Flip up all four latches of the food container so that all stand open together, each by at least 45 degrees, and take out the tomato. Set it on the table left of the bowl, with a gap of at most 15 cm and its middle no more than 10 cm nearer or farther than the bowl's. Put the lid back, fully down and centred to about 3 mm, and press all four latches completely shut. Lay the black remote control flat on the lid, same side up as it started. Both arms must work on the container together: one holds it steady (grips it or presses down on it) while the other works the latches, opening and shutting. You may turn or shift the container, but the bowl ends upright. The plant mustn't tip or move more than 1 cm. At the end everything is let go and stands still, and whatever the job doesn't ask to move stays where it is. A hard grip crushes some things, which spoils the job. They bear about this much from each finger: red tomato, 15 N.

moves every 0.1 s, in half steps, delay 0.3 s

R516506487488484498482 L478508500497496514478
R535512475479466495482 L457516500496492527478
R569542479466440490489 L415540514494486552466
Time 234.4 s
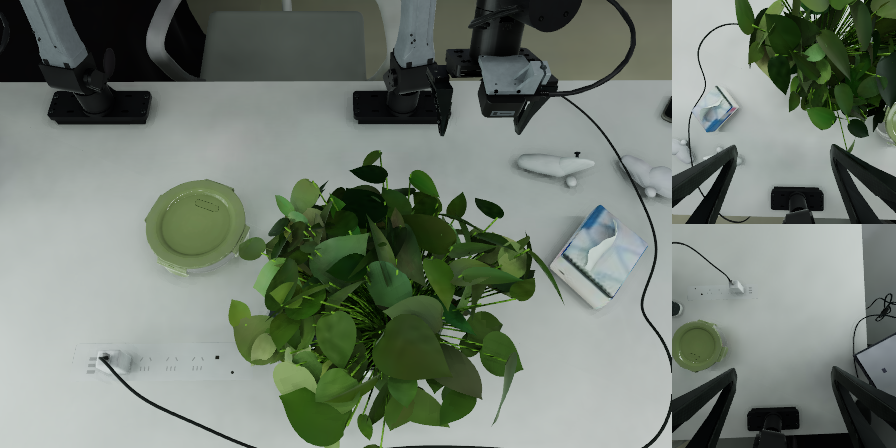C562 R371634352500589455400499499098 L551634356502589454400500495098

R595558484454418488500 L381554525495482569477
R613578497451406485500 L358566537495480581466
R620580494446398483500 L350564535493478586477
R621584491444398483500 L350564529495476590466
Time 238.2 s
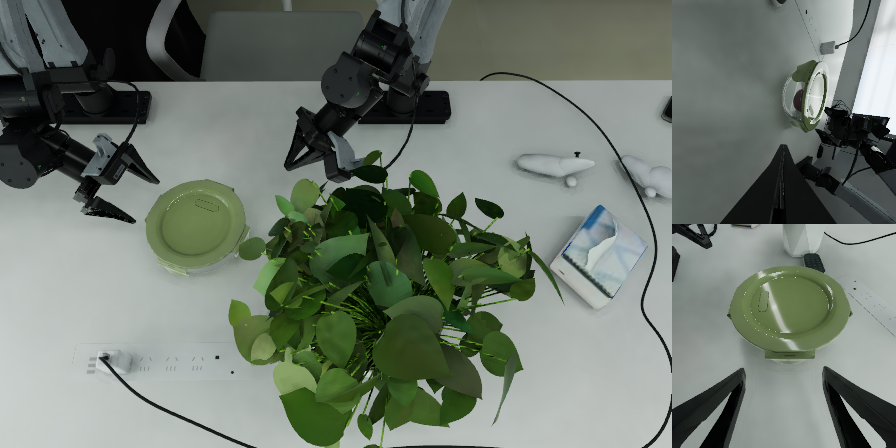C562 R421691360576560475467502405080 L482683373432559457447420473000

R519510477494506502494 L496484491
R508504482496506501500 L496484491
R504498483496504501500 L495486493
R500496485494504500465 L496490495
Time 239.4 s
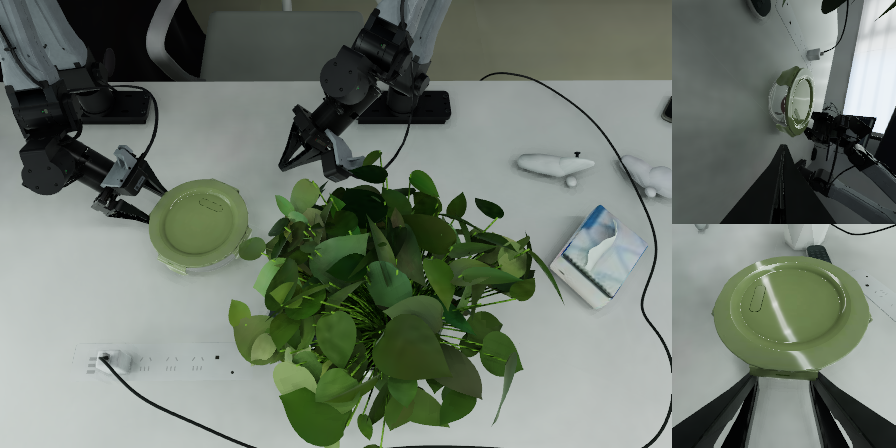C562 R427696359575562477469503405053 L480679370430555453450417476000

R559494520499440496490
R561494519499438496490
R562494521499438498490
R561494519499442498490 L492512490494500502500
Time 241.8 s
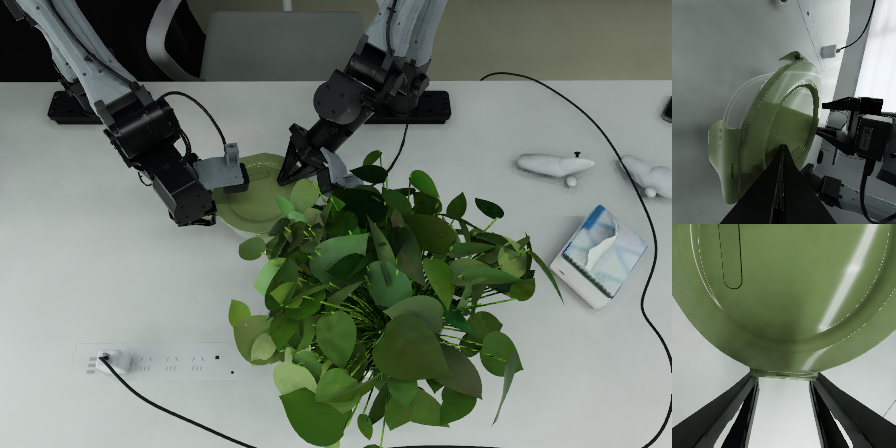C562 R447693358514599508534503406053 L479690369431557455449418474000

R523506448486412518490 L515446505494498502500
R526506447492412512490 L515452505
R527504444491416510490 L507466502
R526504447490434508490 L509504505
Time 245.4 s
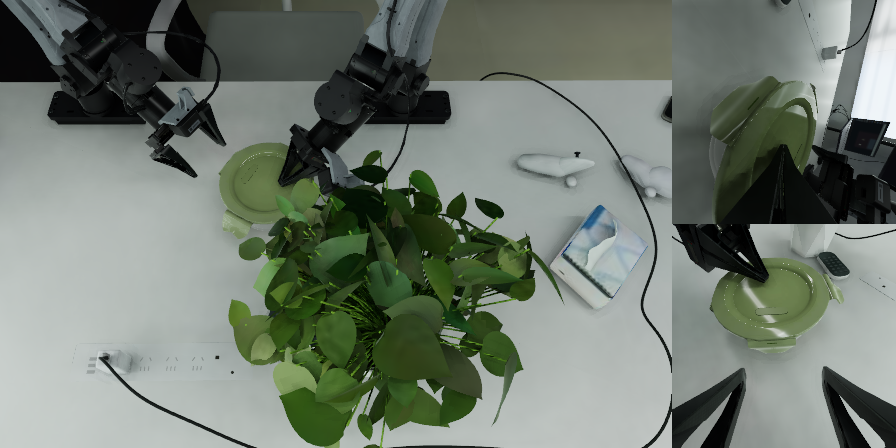C562 R446691382566562458447500415079 L479690369432558455449419473000

R499504503 L544588552530498473500
R499504503 L544588552528498474500
R499504503 L544588552530498473500
L544588552530498473500
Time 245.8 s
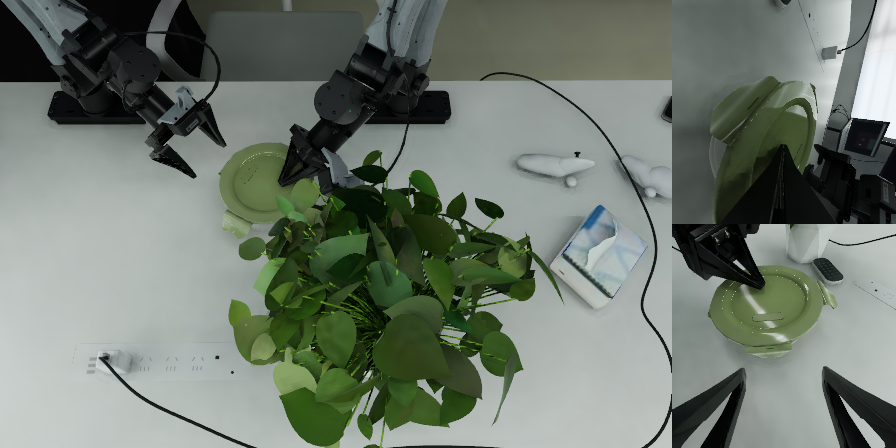C562 R446690381566561456445499416079 L479690369432558455449419473000

L544588552530498473500
R513502506500492500500 L524518529511500489500
R526500511499486498500 L503450507491504506500
R530500512499486498500 L513452516491504506500
R531498507499486496500 L516464519491504506500
R533492498498490494500 L518498525
R538492487495494493500 L517528528503504497500
R546496480495496493500 L512538525506506493500
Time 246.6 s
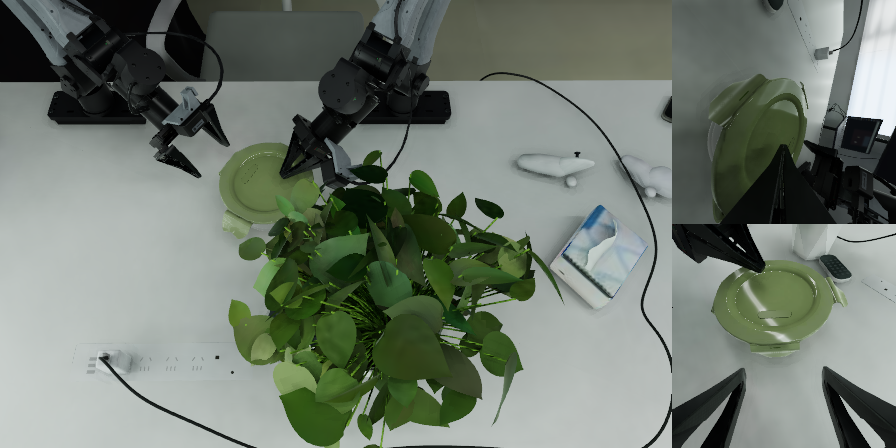C562 R448692382567562459448499414079 L480684371431555453451417476000

R554494474495496493500 L507532519505506496500
R549490477495496493495 L503516512
R540488480495496493495 L504514509
R527486487496496495500 L498532507
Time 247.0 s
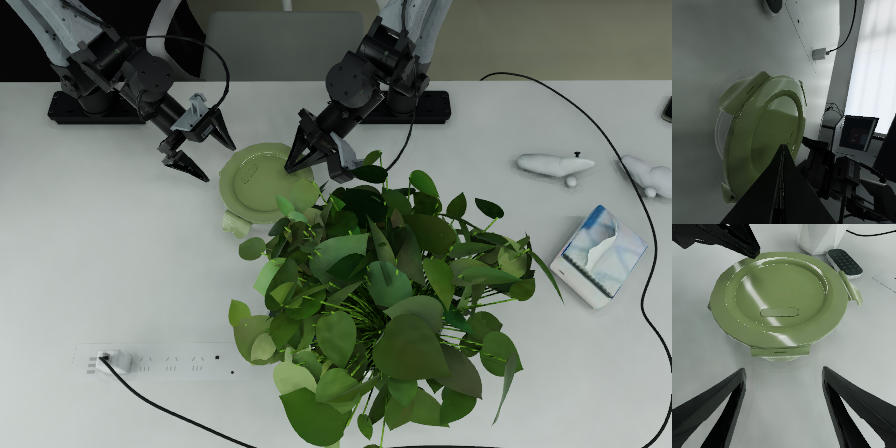C562 R450695382567563461450500413079 L482684373431554453451416476000

R520488492 L493548505
R517486495499496496465 L507570517511502489500
R516488496499498496465 L519570527516500485500
R505500502501498504480 L533578541524498478500
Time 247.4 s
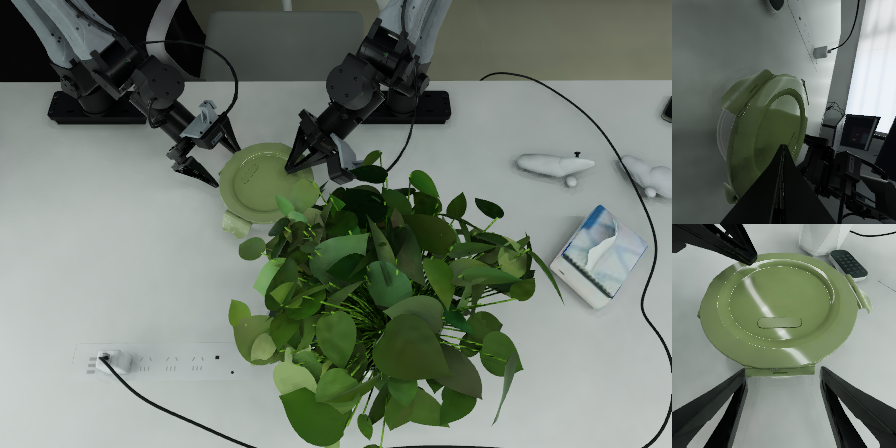C562 R454696380567563461450499413075 L483687373431556454450417475000

R494512507506498509487 L545594553531498471500
R479522517515498528487 L542592552532498472500
R463532527527496547487 L542590552530498473500
R452530532536498565490 L541590550530498473500
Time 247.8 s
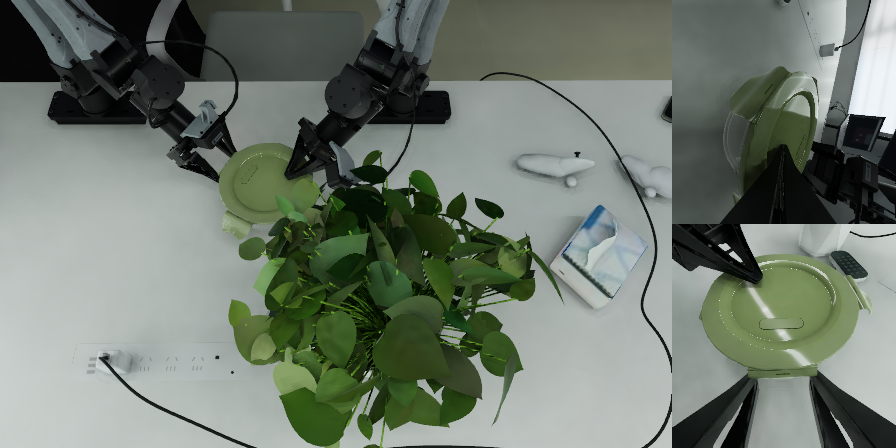C562 R454696380568563461450499413053 L482690373430555455450417476000

R446526536542498574490 L541588550530498473500
R443518535547498581490 L543588550530498473500
R441512536548498584490 L543588550530498473500
R445504535549498586490 L543588550530498473500
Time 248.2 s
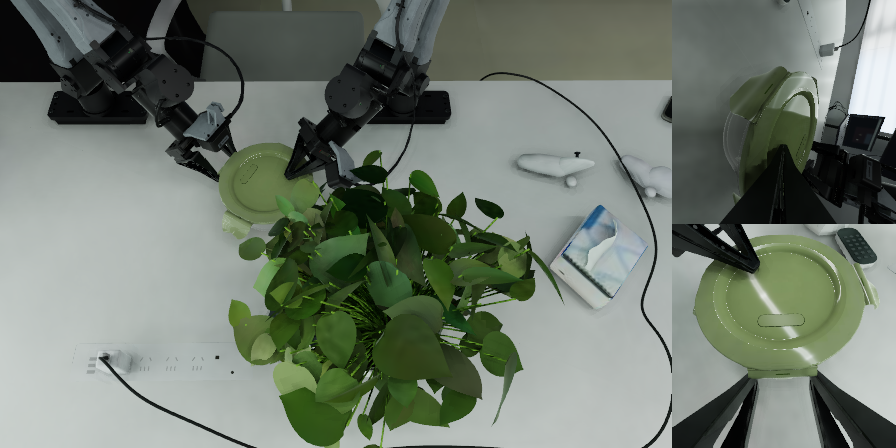C562 R453696381557575467450499413053 L482690373430555455450417476000

R449496533548498584490 L541586550530498473500
R455492528546498579490 L541588550530498473500
R462488524541498572490 L541586550530498473500
R473490496529468557490 L528560534519498482500
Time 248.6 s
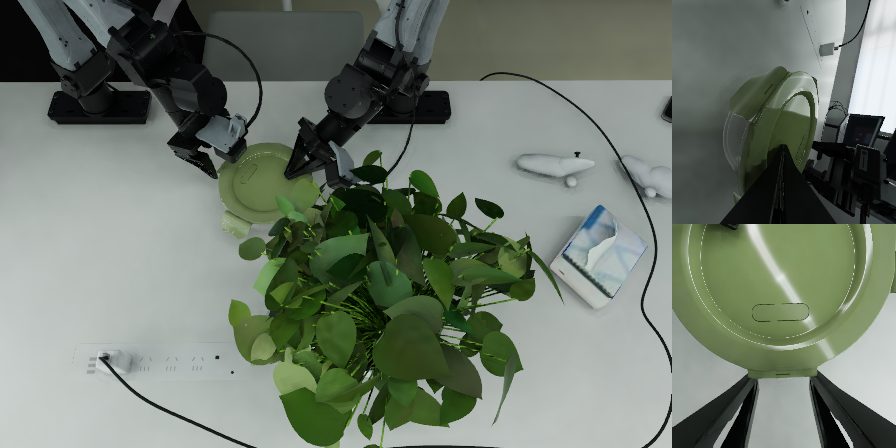C562 R451695382527595483451498413053 L482690373430555455450417476000

R483492468521440543490 L514532518509500490500
R480496448513414527490 L511492513502500495500
R472496440509398518490 L509452507498500501500
R468498435507388512490 L507454502
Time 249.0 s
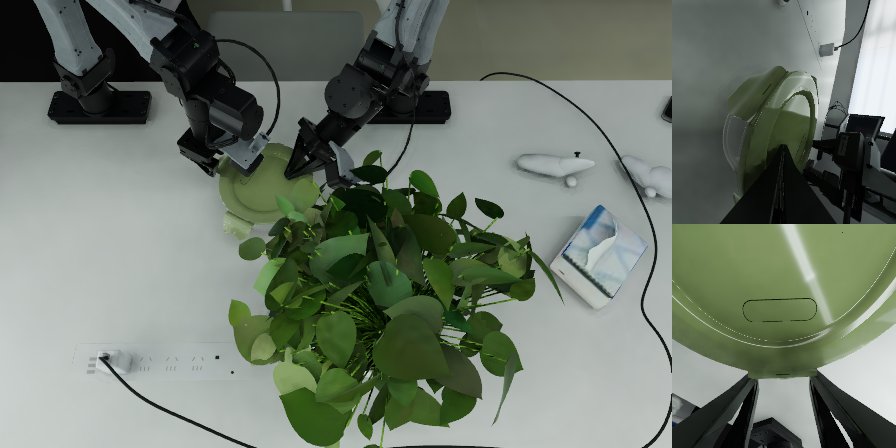C562 R450693381496600500455498410053 L482690373430555454450417476000

R467500427507384512490 L496462491496500501500
R476502423508380514490 L496494491
R486502420506378515490 L496510495
R499502425505382513490 L494502491
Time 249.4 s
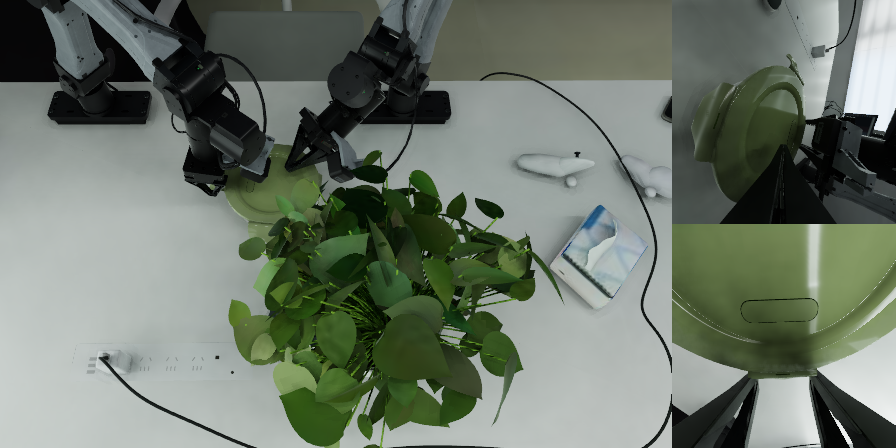C562 R449693370492600498497497400053 L482684373429553453451415478000

R506502429505384513490 L490494487
R511504435505394513490 L489488483
R515504440503402512490 L487484484494498502500
R514504454503422512490 L486480482491498504500
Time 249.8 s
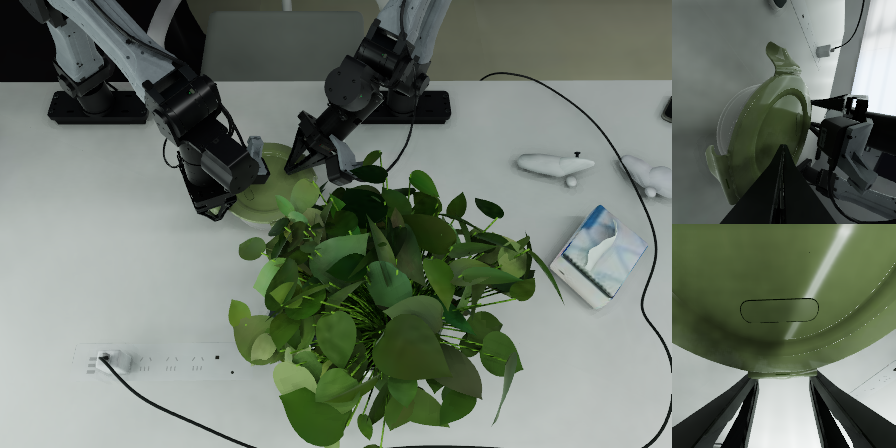C562 R450693358493600493549497413053 L482686373431556455449418475000

R513504463502442510490 L486476480490498506500
R503504475504464509528 L482482477490498506500
R490502487504480509528 L480488476488498507500
R479498495506488510520 L483510483493500505500
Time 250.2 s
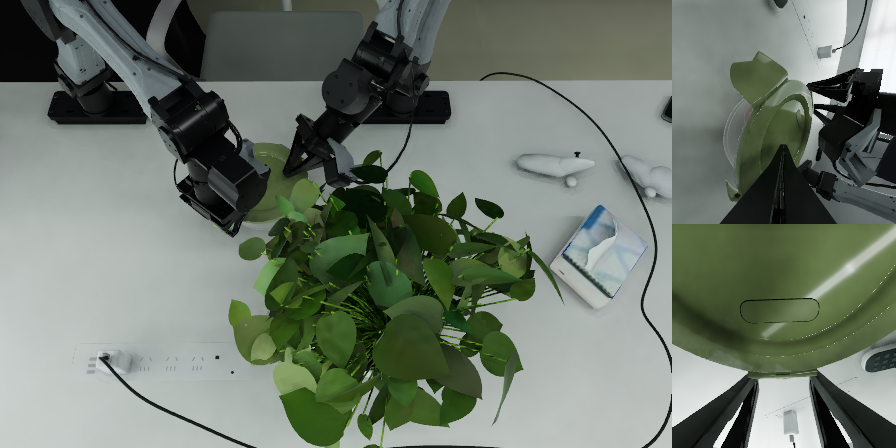C562 R455693349496599489581497442053 L481686371431557455449418474000

R469494504511492513500 L486530491498500501500
R472474494512494508500 L504556511510498492500
R475454486512498504500 L522574530519498484500
R478460500515528479500 L536580542526496479500
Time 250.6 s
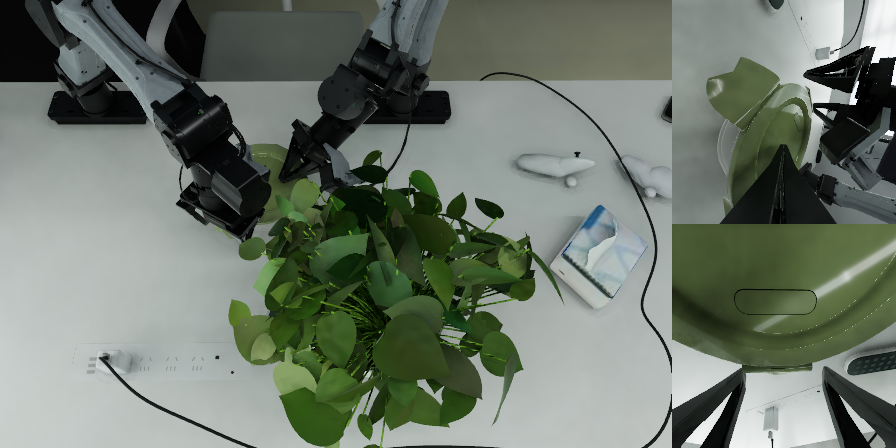C562 R457692346497599487587496451079 L480688369431556454450417476000

R479476523519556456500 L546598553534496472500
R462486556530578439500 L545596553534496472500
R463466564527590425500 L544594552534496472500
R476454559523598416500 L544594552532496472500
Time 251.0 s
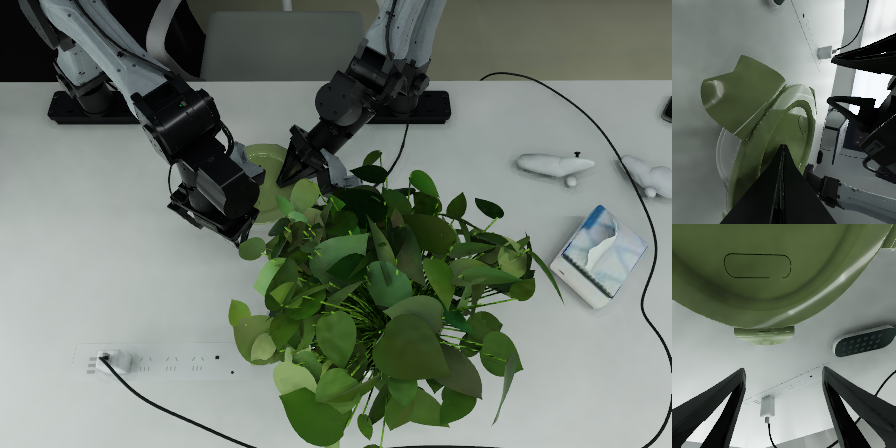C562 R456686342503599486584490447079 L479690368431555454450417476000

R486456557522600414500 L544592552532496472500
R500470556524602413500 L544592552532496472500
R507476551524604413500 L544592552532496472500
R519480548524606409500 L546594551534496472500
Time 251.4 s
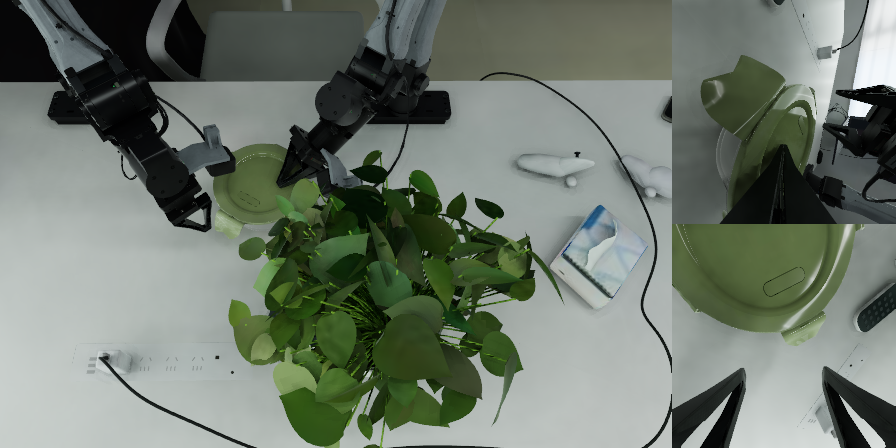C562 R445684353528595490548477416079 L479690368431555454450417476000

R526480545521608406500 L544592552534496472500
R536486554521600410500 L544592552534496472500
R539492560520592415500 L544592552532496472500
R531502552515564440500 L544594552534496472500
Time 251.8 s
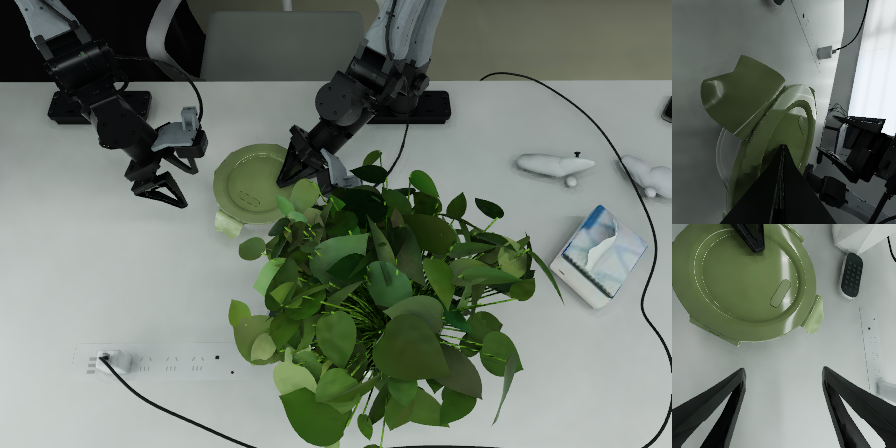C562 R441686365553581475490477403079 L479690368430555454450417476000

R519512544511540463500 L544594552534496472500
R511500511506526478500 L544592552534496472500
R506490493501518487500 L544590552532496472500
R504484483500512489500 L544592552532496472500
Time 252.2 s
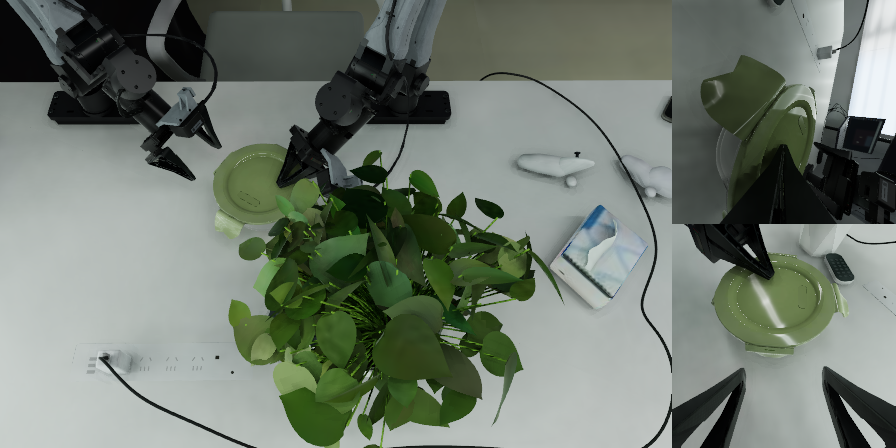C562 R445691381566565462455494411079 L479690368430555454450417476000

R504486488500508494500 L544594552534496472500
R501490491499506496500 L544594552534496472500
R502492493 L544592552532496472500
R502492493 L544592552532496472500
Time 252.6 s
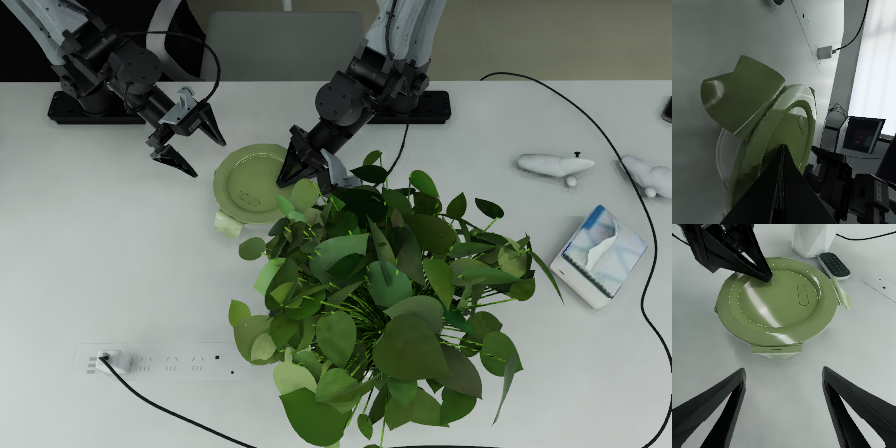C562 R446691382566562459448499415079 L479690368430555454450417476000

R502494495 L544592552532496472500
R503494497 L546594551534496472500
R502494499 L544592552532496472500
R502496499 L544592552532496472500
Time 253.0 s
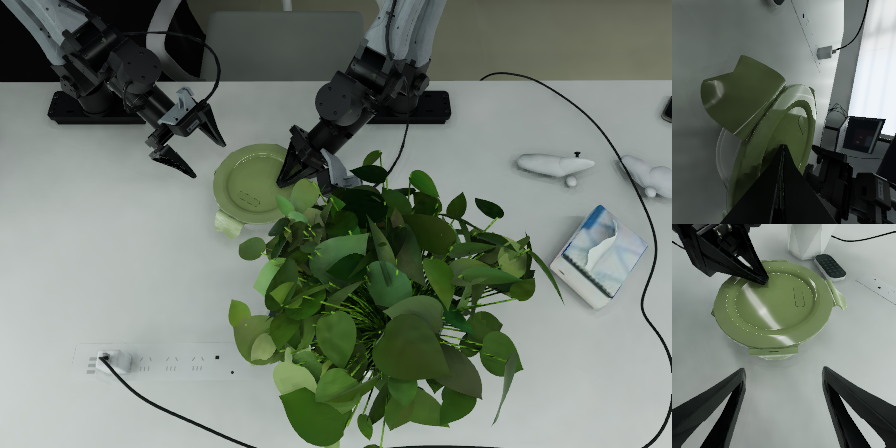C562 R445691382566562457446499416079 L479690368430555454450417476000

R502496499 L544592552532496472500
L546594551534496472500
L546594551534496472500
L544592552532496472500
L544592552532496472500
L544592552532496472500
L544594552534496472500
R508500503499496498500 L539584545529496476500
R512500508499494498500 L534574538526496479500
R515500511499492498500 L534572538526496479500
R518502512499492498500 L535574540526496479500
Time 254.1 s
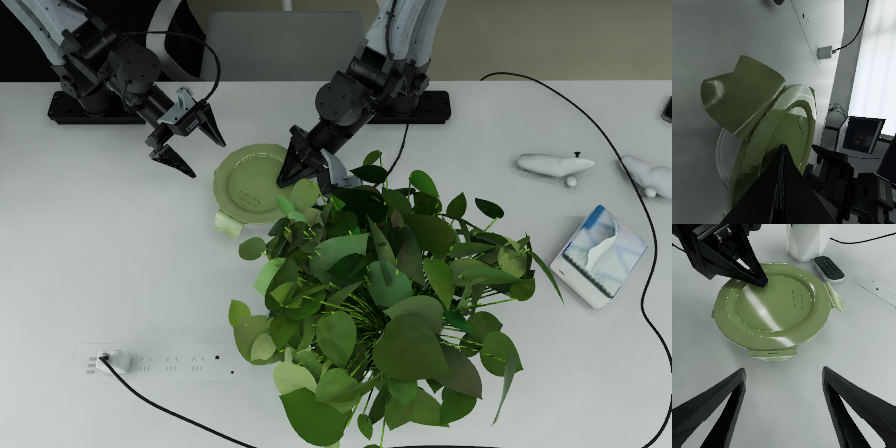C562 R446690381566561456446499416079 L479690368430555454450417476000

R522506502499494496500 L535576540526496479500
R528506494 L535576540526496479500
R535512484 L535576540526496479500
R541512479 L535576540526496479500
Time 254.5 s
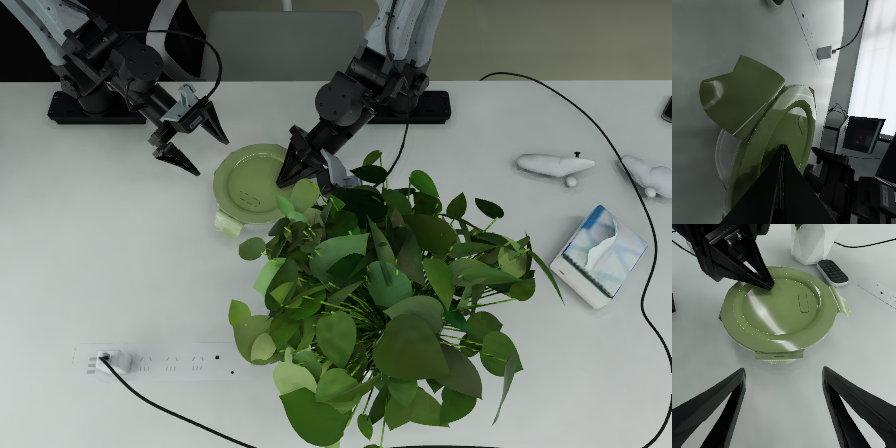C562 R447690382568560458448499415079 L479690368430555454450417477000

R535512484499498498494 L535576540528496478500
R524512491500498500494 L535576540528496478500
R514506497 L535576540528496478500
R507504497 L533574541525496477500
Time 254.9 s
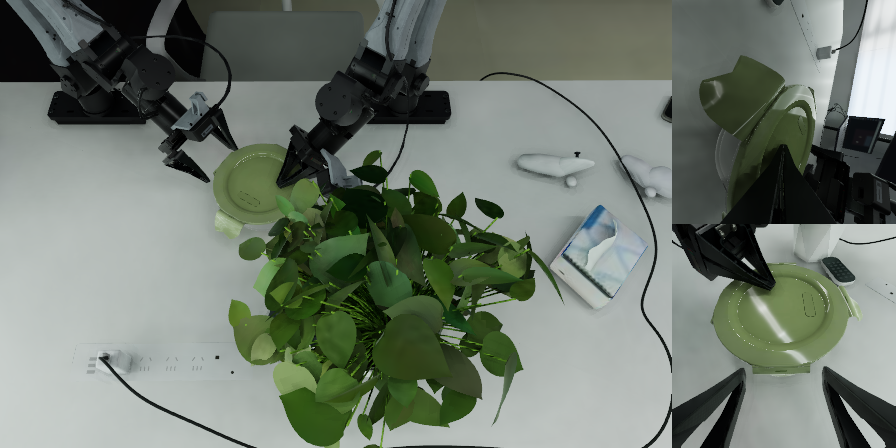C562 R452693380567561458448499415078 L479690368430555453450416477000

R506500498499500498466 L533574541526496479500
R504498499499500498466 L535574540526496479500
R497506503503498501480 L533574541526496479500
R488516509505498507487 L534574543526498479500
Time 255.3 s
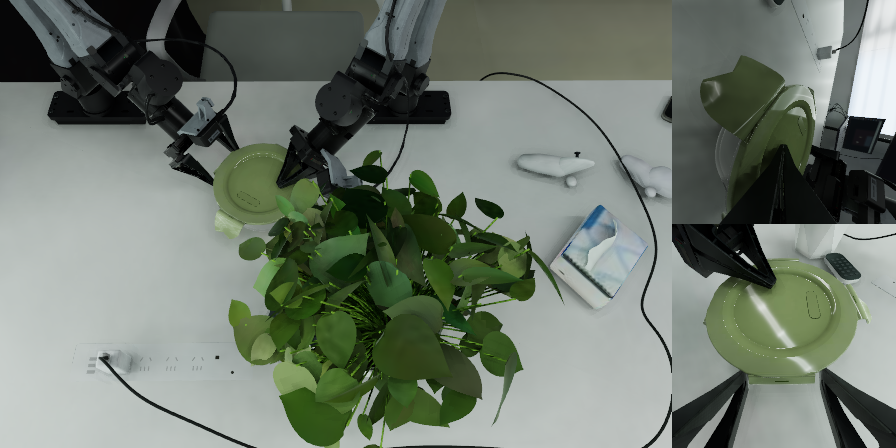C562 R453695380567562459448499414067 L479690368431555453450417477000

R473526519517498526487 L533574541528498478500
R456536530528498545487 L533574541527498476500
R447534534537498563490 L533574541527498476500
R440532539543498571490 L533574541527498476500
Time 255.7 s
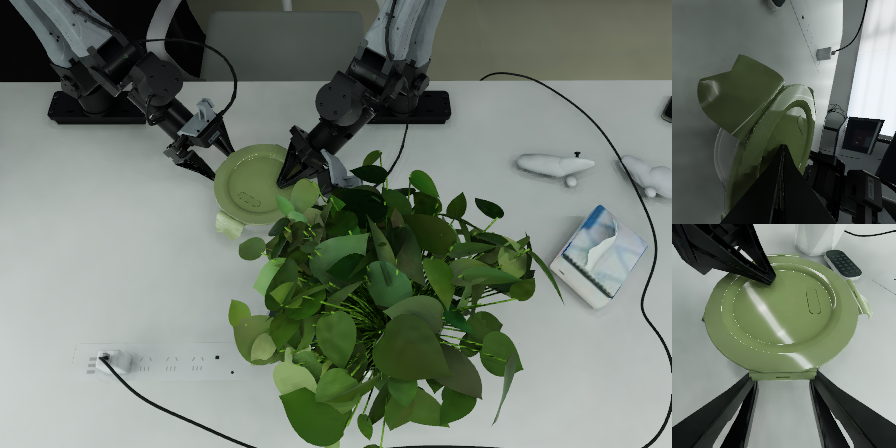C562 R453695380566564459448499415053 L479690368431554453450416477000

R440524539548498578490 L535574540527496476500
R438520539552500583490 L537574539527496476500
R440512539552500583490 L537574539527496476500
R444504537551500581490 L537574539527496476500
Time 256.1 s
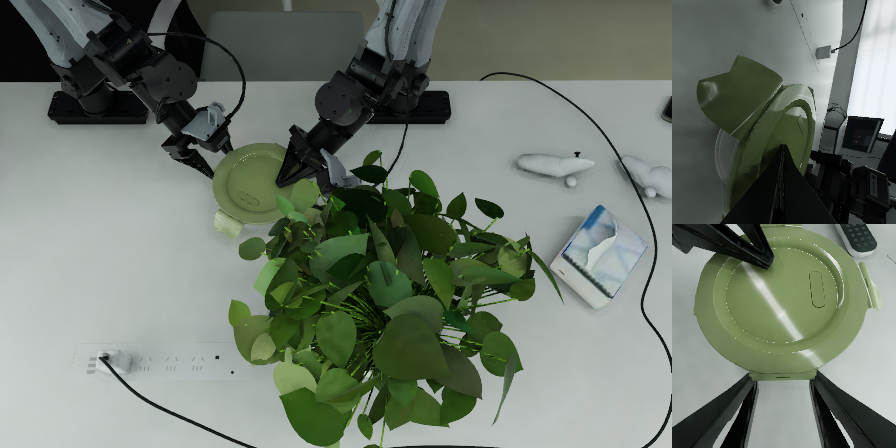C562 R451694381550581469448499414053 L478690369430554453451416477000

R450498532547494576490 L537574539527496476500
R457494528543488571490 L537574539527496476500
R468496500532464559490 L525552527519496484500
R478496470522438545490 L514530514512498491500
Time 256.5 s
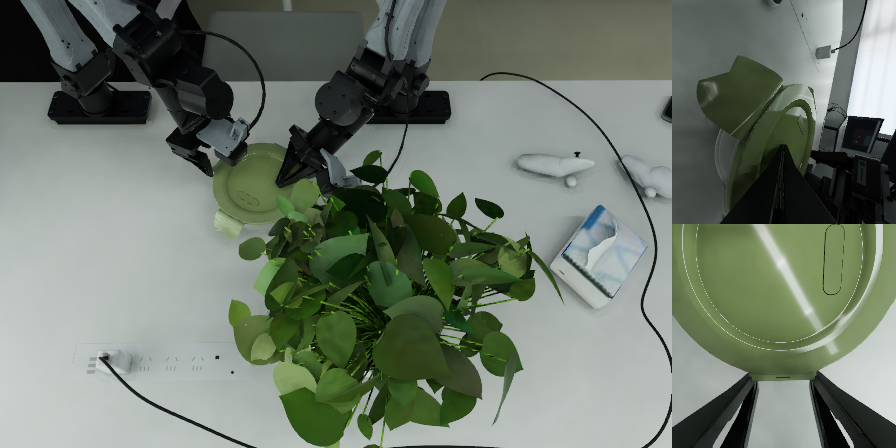C562 R450694382518598488449499414053 L478690369430554453451416477000

R472500451514414529490 L514492514507500495500
R468500441509398518490 L515454511500500500500
R466502434509388512490 L511456513
R467504431510382513490 L503462501
